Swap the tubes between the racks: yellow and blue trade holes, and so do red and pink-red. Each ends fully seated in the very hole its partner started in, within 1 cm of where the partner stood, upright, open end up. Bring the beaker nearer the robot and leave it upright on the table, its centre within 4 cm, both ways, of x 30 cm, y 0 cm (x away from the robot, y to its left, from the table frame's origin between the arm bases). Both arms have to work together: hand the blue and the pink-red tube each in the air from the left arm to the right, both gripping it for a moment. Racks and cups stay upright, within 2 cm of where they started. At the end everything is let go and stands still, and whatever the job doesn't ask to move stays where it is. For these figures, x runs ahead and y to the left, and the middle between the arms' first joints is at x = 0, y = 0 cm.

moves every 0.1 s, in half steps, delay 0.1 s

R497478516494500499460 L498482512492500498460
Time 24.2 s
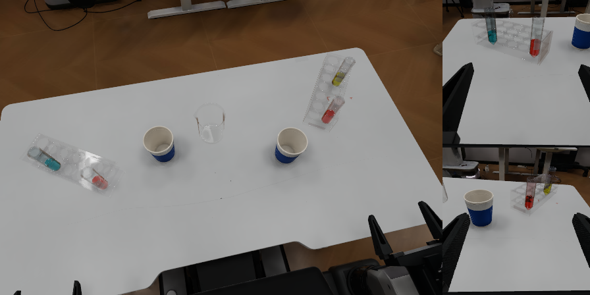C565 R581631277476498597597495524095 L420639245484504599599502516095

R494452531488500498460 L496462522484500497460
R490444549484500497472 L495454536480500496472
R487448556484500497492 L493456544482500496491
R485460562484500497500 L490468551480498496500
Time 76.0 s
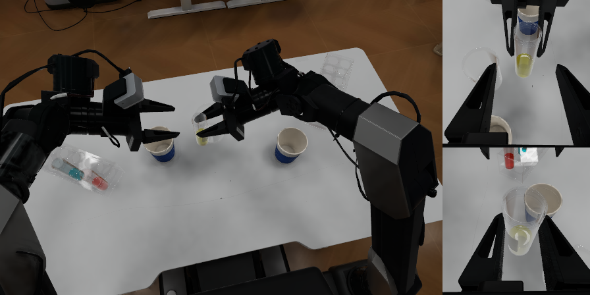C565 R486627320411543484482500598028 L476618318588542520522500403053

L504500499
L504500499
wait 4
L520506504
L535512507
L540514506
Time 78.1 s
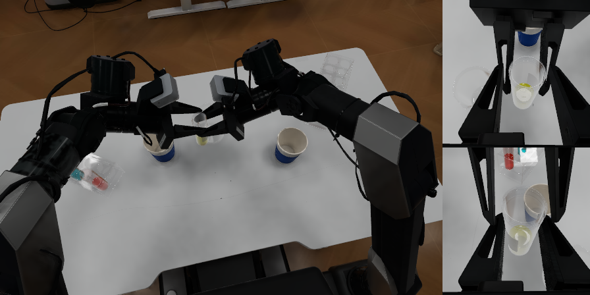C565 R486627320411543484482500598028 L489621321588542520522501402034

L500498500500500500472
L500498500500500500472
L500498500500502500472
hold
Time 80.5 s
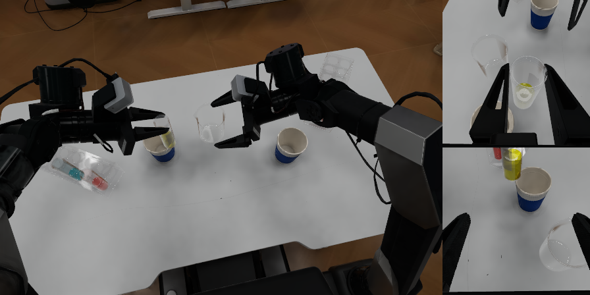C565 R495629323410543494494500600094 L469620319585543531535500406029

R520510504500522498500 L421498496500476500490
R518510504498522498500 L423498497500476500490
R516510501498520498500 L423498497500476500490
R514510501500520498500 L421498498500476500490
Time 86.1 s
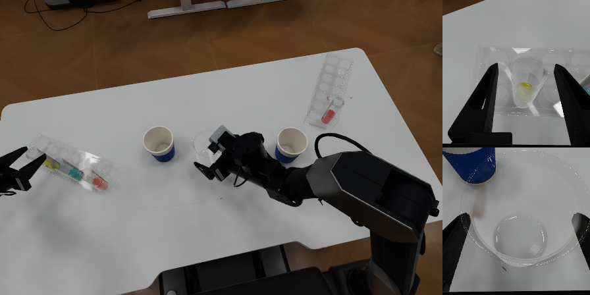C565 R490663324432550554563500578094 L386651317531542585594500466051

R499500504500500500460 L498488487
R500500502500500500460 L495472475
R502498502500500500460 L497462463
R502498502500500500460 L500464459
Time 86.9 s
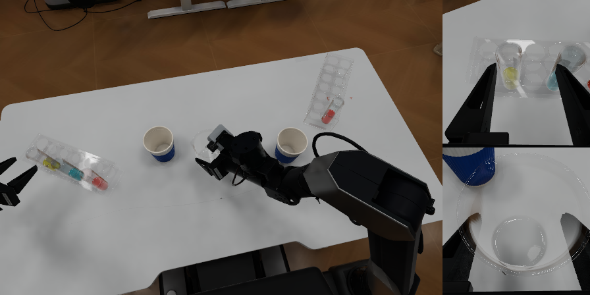C565 R489663325432550554563500578073 L388644306531542585594500466052

R500446457500492500490 L533502458500496500500
R496446440503488505490 L535506460
R498470457502492502490 L523506476
R500490457500492500490 L521510486
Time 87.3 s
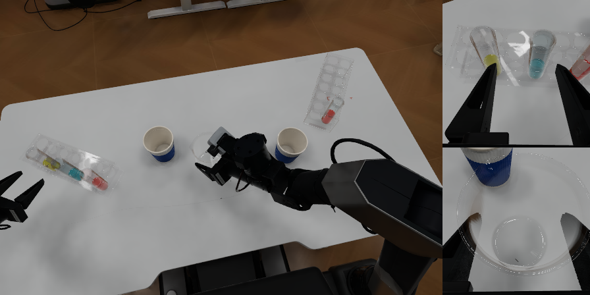C565 R489656317430550551559500581073 L394645299529542586595500468052

R503498456500492500490 L522512490
R502494451502490502490 L525514487
R500490469502494502490 L518510491
R501494476502496502490 L512510500500498502500
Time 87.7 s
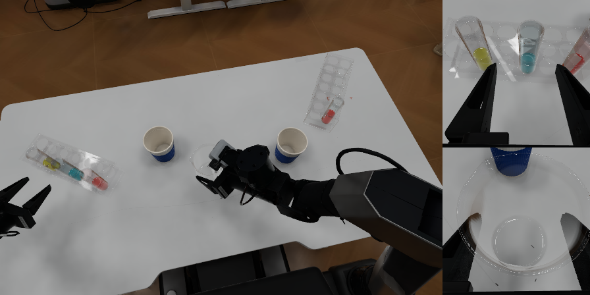C565 R490656310428551547555500584073 L397647296528542586595500469052

R500498478502496500490 L511510508
R499500475500494500490 L513512509
R500500480 L511512508
R500498482 L509512506
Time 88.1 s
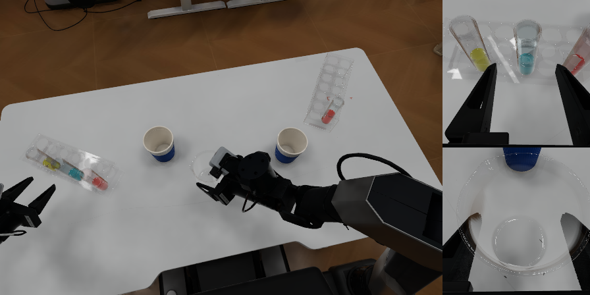C565 R490657306427551545553500585073 L398648297527542587595501470052

R500498482502496502490 L509512506
R500496482 L509512508
R501498486 L509510506
R498494489 L505506503
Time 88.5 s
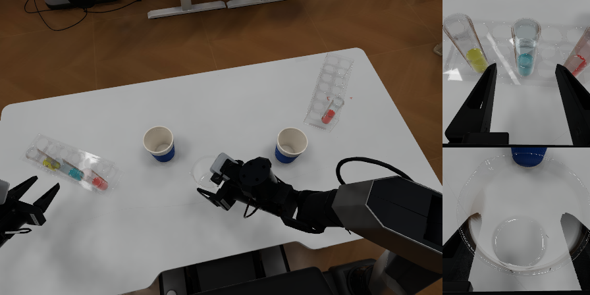C565 R490657303426551544551500586073 L399650298527542587595501470052

R499494496 L504504501
R498494498 L502504500
R500494498 L502502500
R500494498
R500494498
R498494500
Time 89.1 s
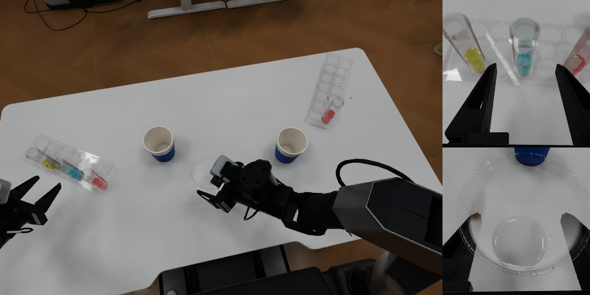C565 R490657302426551544551500586073 L400650299527542587595501470052

hold
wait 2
R502514500 L510520522
R500526500 L518538544
R500526500 L519536536
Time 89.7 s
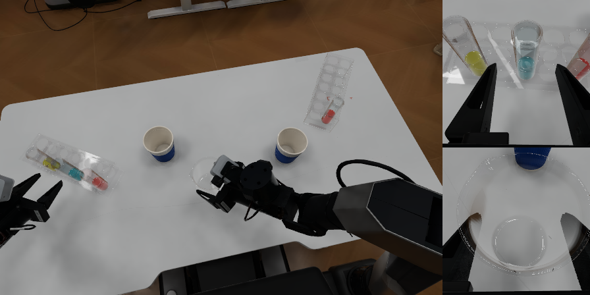C565 R490656302425549544551500586073 L400652302526542587596502471052

R502530500 L518528530
R502528500 L515520536
R500524502 L514520531
R500522500 L510516522
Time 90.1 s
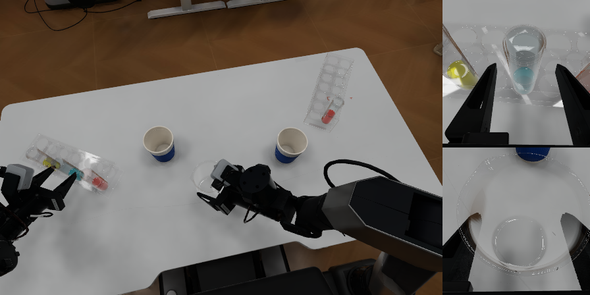C565 R490661302425550544551500586073 L404658308527543586595500470052

R500516500 L504504513
R500512500 L502500509
R500506502500498500523 L501498506502500500460
R500506502500498500523 L499498504500500498460
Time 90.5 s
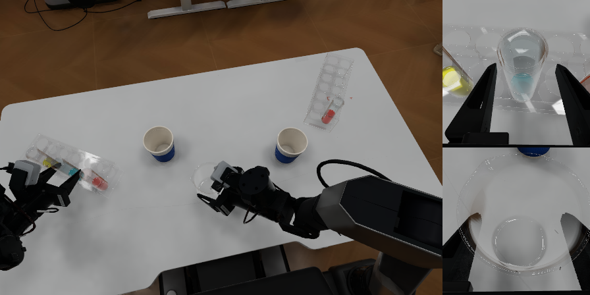C565 R490663302425549544551500586074 L405660310527543586595500470045

R500506500500500498519 L500498502500500498461
R502508500 L500498500502502500472
R502508500 L500498500502500500472
R502506500 L498498500500500500472
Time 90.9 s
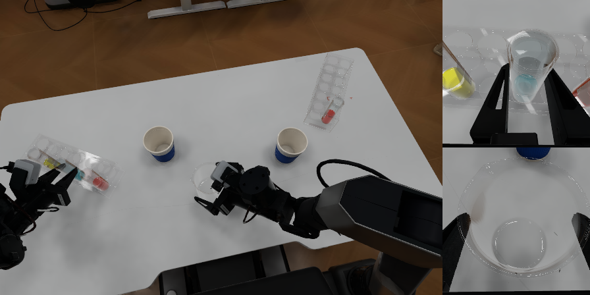C565 R489663302425549544551500586094 L405659311528542586595500470029

R502504500
hold
hold
R516480491
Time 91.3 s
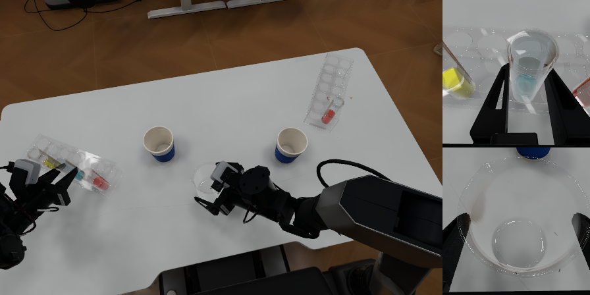C565 R490663302425549544550500586094 L405660311528542586595500469029

R530456484
R537434479 L500486502
R537428479 L499472504
R530448484500498502460 L499454504
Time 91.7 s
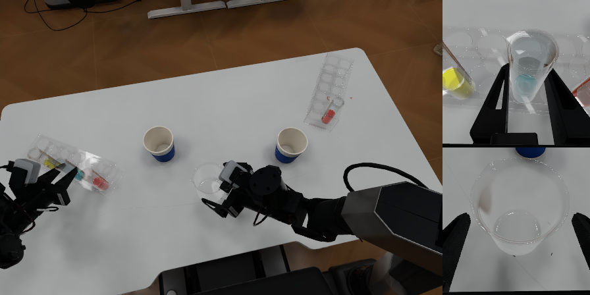C565 R495656299425550544551500586094 L405659311528543586595499469029

R518460489500498502460 L500444502
R511466498502496502473 L500436502
R509466506502494502492 L500430502
R508466512501492504500 L500424502
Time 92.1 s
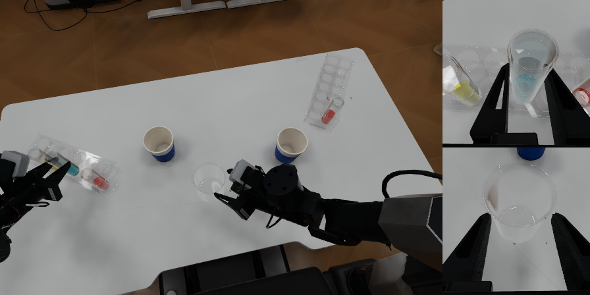C565 R499650297425551542548500588055 L405649311528543586595499469029

R507462516501492504500 L500420500
R509466518502490502500 L506422501504502501490
R508466520502490502500 L514424503504506501490
R508466522501490504500 L538440506502514502490
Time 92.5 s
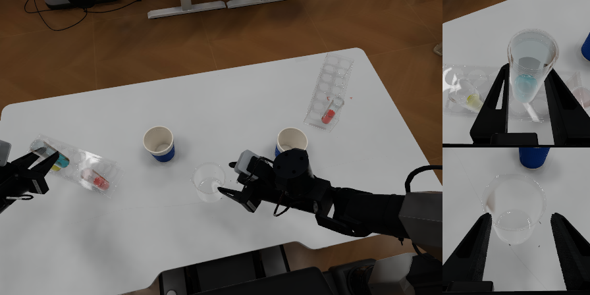C565 R501644299421550536541500591054 L406635311529543586595499468029

R506468522501488504500 L556452507502522502490
R505470524501488504500 L572470508502526500490
R507470526502488502500 L572482508502526500490
R507472526502488502500 L574494509500528500490
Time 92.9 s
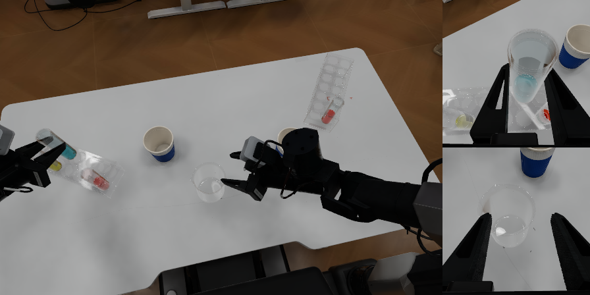C565 R502639303417549528532500595054 L416627313540542581590500456029

R505472527501488504500 L574498509500528500490
R505472527501488504500 L574502509498528500490
R505476527500488502500 L574502509498528500490
R505478527500488502500 L573502511500526500490
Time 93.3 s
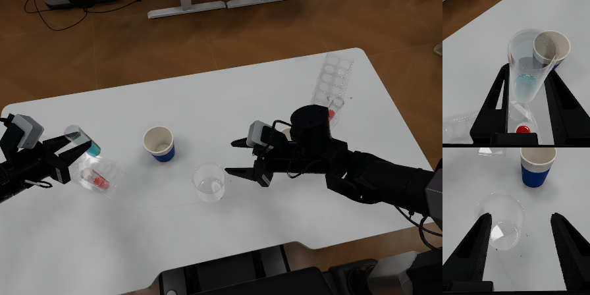C565 R503634306414546520522500597054 L430626314555542572580500439029

R504476529502488502500 L574502509500526500490
R504476529502488502500 L574502507498528500490
R505476527500486502500 L574502509498528500490
R505478527500486502500 L574502509500528500490
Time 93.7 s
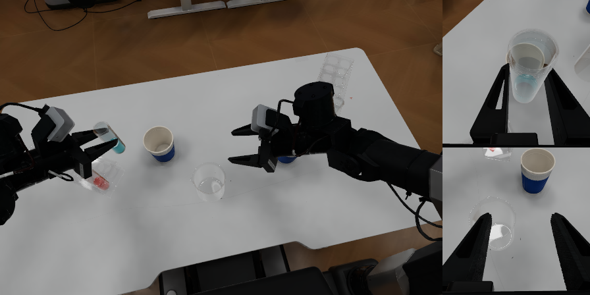C565 R504629311412545511512500599054 L444626316567542561567500426029

R502478529500488502500 L574502509500528500490
R502478529500486502500 L574502509500528500490
R501476527500486502500 L574502509498528500490
R500476529500488502500 L574504507498526500490
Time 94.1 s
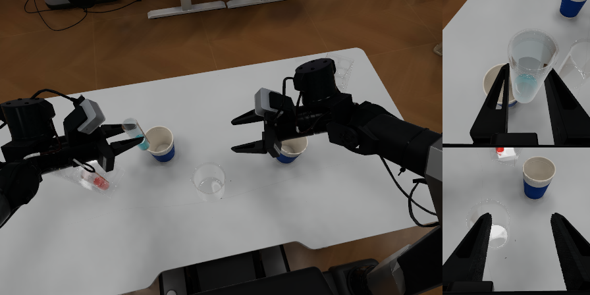C565 R505625315410545501501500600054 L457626317577542548552501415029

R498476528502486502500 L574502509500526500490
R496478528500486502500 L576502507500528500490
R494478529499486504500 L578502509500526500490
R491482525499486504500 L571504510498522500490
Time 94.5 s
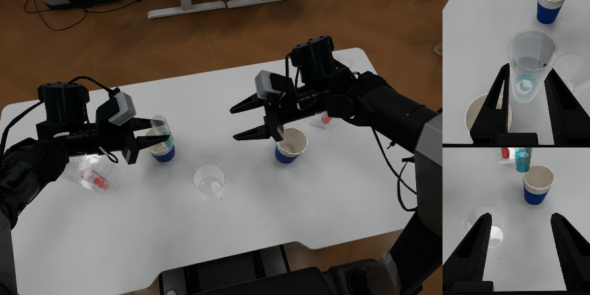C565 R504621319410543492490500600054 L471627319584542533536501407029

R487486522500490502500 L562504508498518500490
R487490516500492500500 L550504506500514500490
R492492511 L530502502500508500490
R491496504 L524502501500506500490
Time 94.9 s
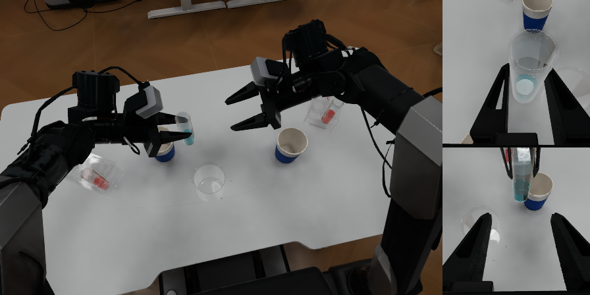C565 R503618322411543485483500599054 L482627320587542524526500403029

R490498500 L524502503
R488500500 L526502503
R488500500500498502500 L522504502498502500490
R490500500 L518502504
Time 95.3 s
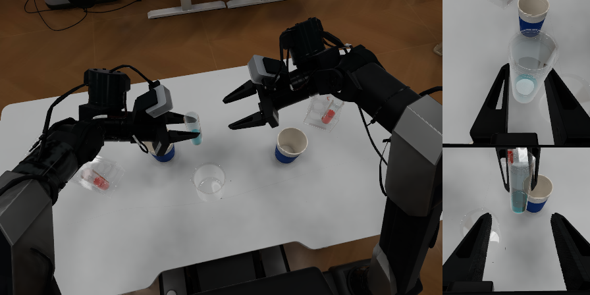C565 R501618323411543485483500599054 L486627320588542521524500403029

R492500500 L518502504500502500490
R490498500 L518502504
R490498500 L518502504500502500490
R494500501 L512502502
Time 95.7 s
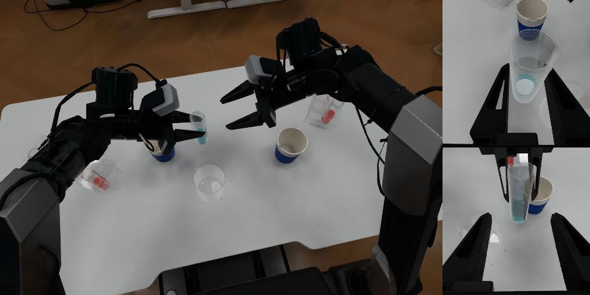C565 R500618323411542484483500598054 L489627321589542520522500403029

R496500501 L506504501
hold
hold
R478504498
R462508494
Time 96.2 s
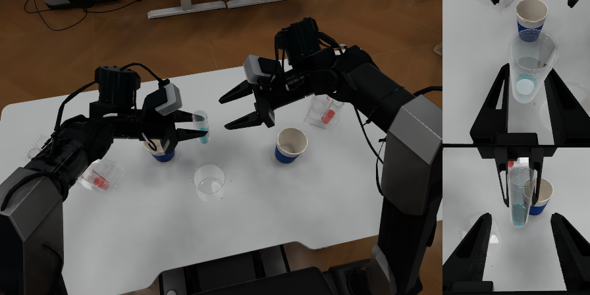C565 R499618323411542484483500599054 L490627321589542520522500402029

R463510491
R469512492
R475510495
R477508493
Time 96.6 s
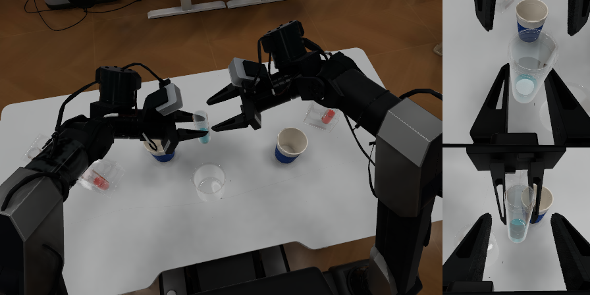C565 R493619322410542485483499598054 L490627321589542520522500402029

R482506496
R484506497
R490504498
R488504498
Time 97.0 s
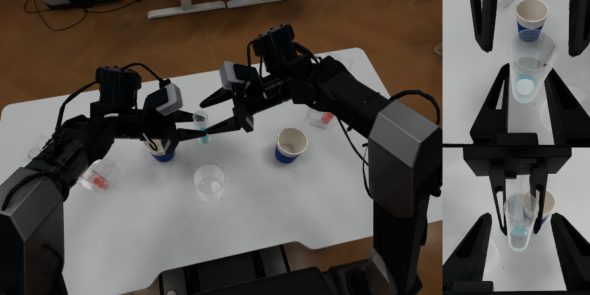C565 R490620321411542484482500598054 L490627321589542520522500402029

R486502497
R486502497
R492502498500498500460
R496500499500498500460
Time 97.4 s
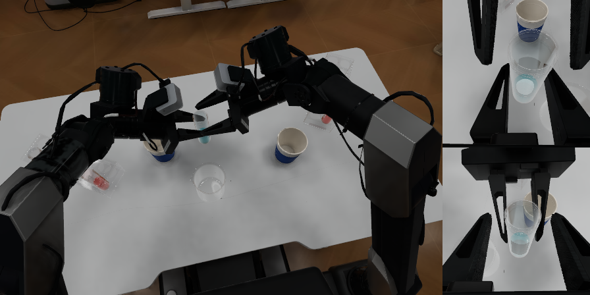C565 R487620321411542484482500598047 L490627321589542520522500402029

R498500500500498500461
R500500500500500500473
R500500500500500500473
R500500500500500500473
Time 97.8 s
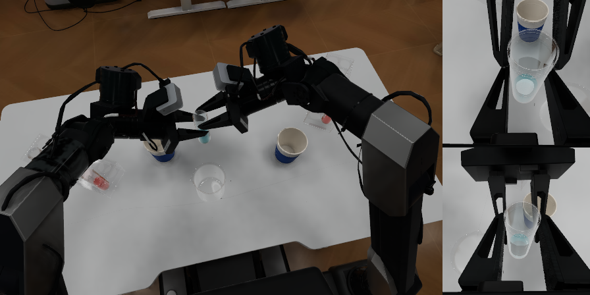C565 R487620321411542484482500598029 L490628321589542520522500403029

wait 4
L500498500500500500525
L500498500500500500525
L500500500500500500521
hold
hold
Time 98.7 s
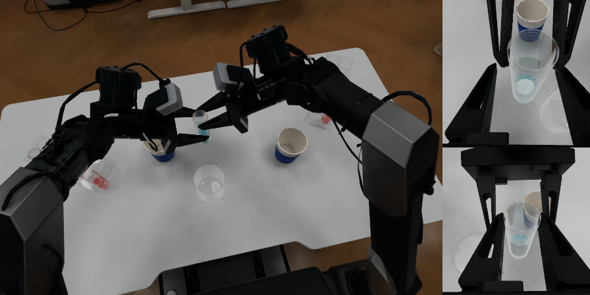C565 R487620321411542484482500598029 L490628321589542520522500403052

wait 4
R527496507 L494500499
R556490517500504500490 L488500498
R571492533498512500490 L484498497
R574490535500516500490 L484500497
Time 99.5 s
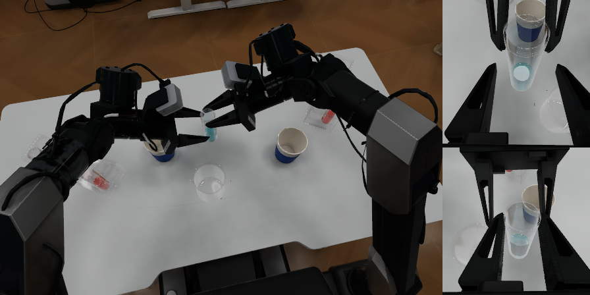C565 R493620323411542485483500599029 L490628321589542520521500402052

R570494537500518500490 L480498498
R568498538500520500490 L480498498
R567500542500520500490 L480498498
R567500542500522500490 L480498498
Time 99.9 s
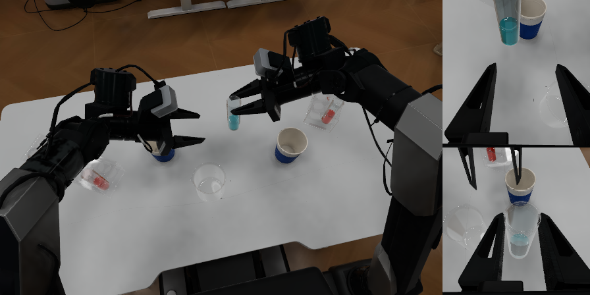C565 R506620330410543495495500600029 L487628320589542519521500402052

R567502544500524502490 L480498498
R565502544500522500490 L480498498
R567502544500522500490 L480498498
R567502544500524500490 L480496498
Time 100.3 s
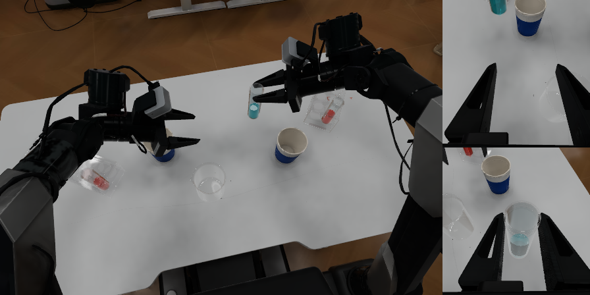C565 R518620339410542508509500600029 L485628320589542519521500402052

R567502544500524500490 L480496498
R567502544502522500490 L480496498
R567504544500522500490 L480496498
R569504544500524500490 L480494498
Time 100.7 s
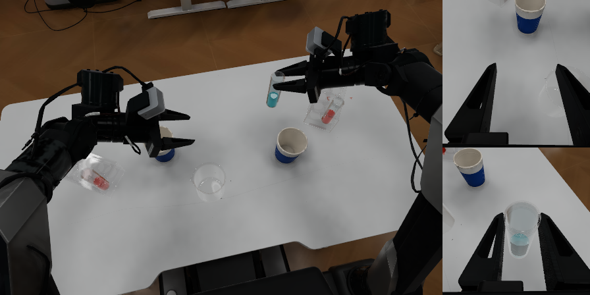C565 R530621347412542522524500597029 L482627319589542519521500402052

R566502546500524500490 L482494498
R567502544500524498490 L482494498
R567504544500524498490 L482492498
R566504546500522500490 L480490498
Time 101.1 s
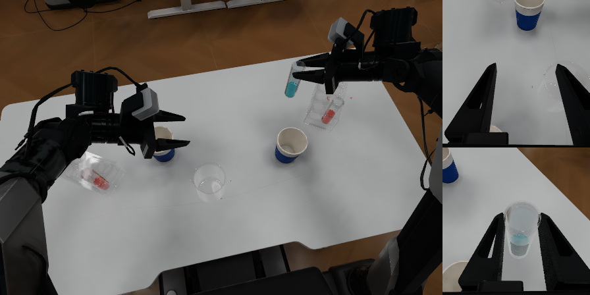C565 R542621355417542535539500592029 L480628319589542519521499402052

R566504546500522500490 L480490498
R568506548500524500490 L482490500
R568504546500524500490 L482488500
R566504546502522500490 L482488498
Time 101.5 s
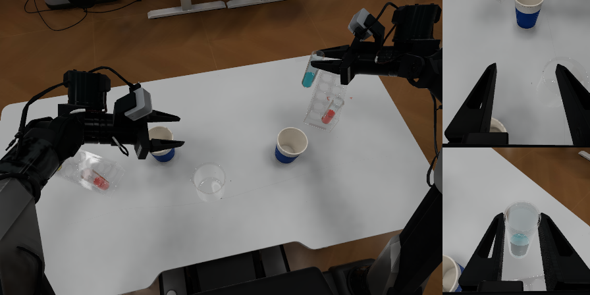C565 R555622364423542547552500585029 L477626318589542519521499402052

R566504546502522500490 L482490498
R568504546500522500490 L484488499
R568504546500522500490 L484488501
R568504546500524500490 L484488501
